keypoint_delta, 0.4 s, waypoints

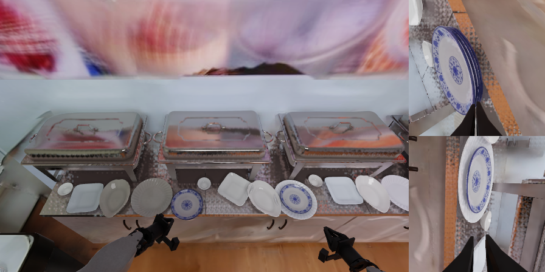R 514 891 260, -21 40 89, -9 -91 39, 12. L -143 922 309, 47 64 60, -39 76 -51, 2. Base. Camera 980, 0 75 66, 100 0 0

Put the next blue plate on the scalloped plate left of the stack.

R500500500501505497500497501 L498500500490519488510481512
